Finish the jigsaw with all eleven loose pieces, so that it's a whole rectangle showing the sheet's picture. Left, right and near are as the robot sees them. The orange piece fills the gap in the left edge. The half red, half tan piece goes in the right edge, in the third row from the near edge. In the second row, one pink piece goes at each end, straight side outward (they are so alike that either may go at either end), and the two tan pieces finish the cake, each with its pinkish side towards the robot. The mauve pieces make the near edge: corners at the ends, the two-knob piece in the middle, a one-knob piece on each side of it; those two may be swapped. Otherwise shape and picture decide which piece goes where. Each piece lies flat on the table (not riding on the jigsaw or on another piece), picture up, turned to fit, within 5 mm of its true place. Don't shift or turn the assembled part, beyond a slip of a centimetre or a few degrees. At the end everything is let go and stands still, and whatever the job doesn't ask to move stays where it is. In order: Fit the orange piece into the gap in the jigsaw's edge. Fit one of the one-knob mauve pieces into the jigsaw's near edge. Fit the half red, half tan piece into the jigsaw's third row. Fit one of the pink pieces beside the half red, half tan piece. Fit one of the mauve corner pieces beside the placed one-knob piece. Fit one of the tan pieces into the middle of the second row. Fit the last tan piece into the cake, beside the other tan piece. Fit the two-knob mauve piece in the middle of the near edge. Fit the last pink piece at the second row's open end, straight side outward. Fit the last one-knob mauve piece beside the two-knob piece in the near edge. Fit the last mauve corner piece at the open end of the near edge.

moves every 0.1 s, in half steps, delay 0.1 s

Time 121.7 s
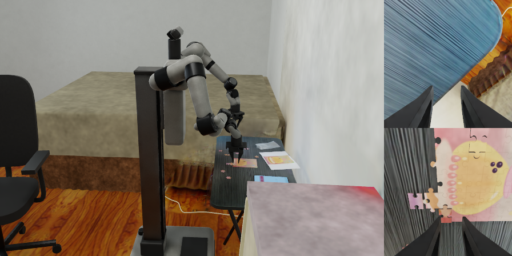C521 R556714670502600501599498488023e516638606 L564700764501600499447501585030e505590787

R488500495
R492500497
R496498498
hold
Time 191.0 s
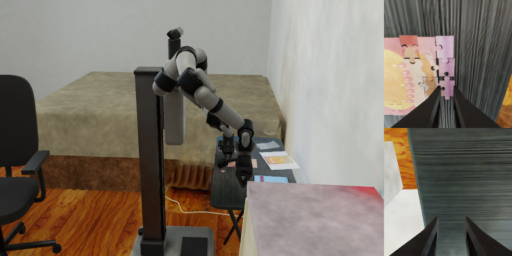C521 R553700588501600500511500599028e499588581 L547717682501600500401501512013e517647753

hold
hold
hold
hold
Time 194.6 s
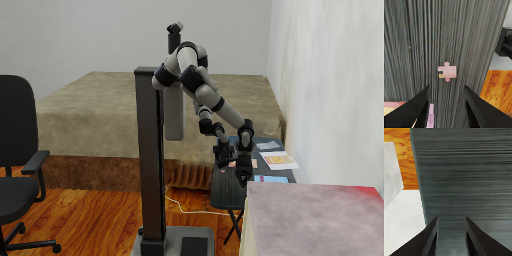C521 R553700587501600500511500599028e501586581 L538713657500600501400500502037e516650728

R500504496 L503498488498494500500
R500506498 L502508498500490502500
R500504500 L500512500500492500500
L498512498
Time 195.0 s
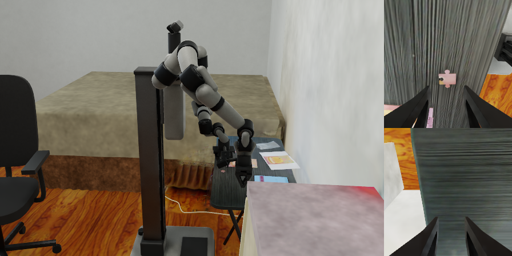C521 R552700587501600500511500599028e501585581 L538713655500600500400500499037e514651726

L504512498
L504512498
L502508498e502494496
Le508490498
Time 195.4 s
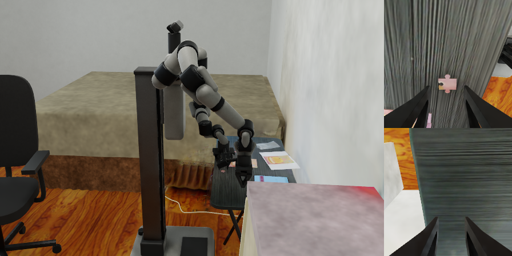C521 R553701587501600500511500599028e501586581 L538716655501600499400501497037e511653725

L504498500
L504496498
hold
hold
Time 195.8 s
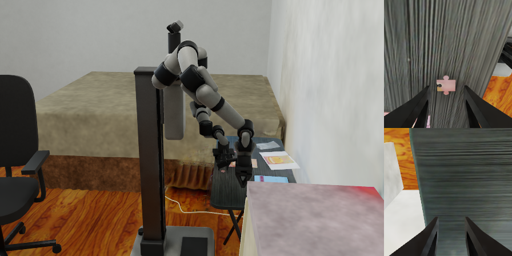C521 R553701587501600500511500599028e501586581 L538716655500600500400500497037e512652725

L502500498
L502502498
L500504498
L500506500e506496498
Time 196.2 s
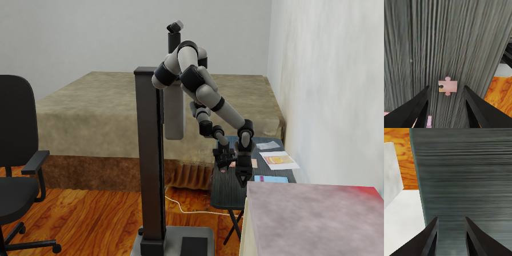C521 R553701587501600500511500599028e501586581 L538716655502600500400501497037e512652725

L500506500e508494500
L506502502
L502500500
L498502500
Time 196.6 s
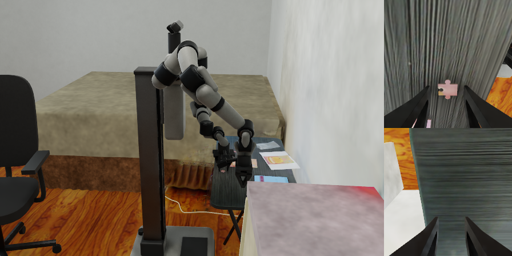C521 R553701587501600500511500599028e501586581 L539717655501600499400501497037e512652725

L500502500
L500502500
L500502500500500502494
L500502500500500502494
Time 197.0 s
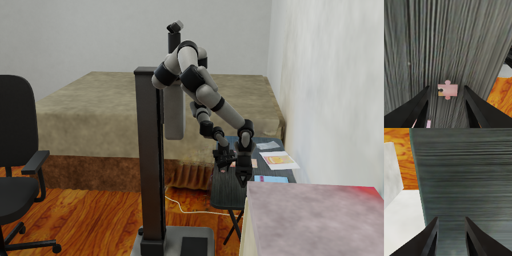C521 R553701587501600500511500599028e501586581 L538718655501600500400501497036e512652725

L500500500500500502477
L500498502500500500480
L502498502500500500491
L502498502502500500493e510492501
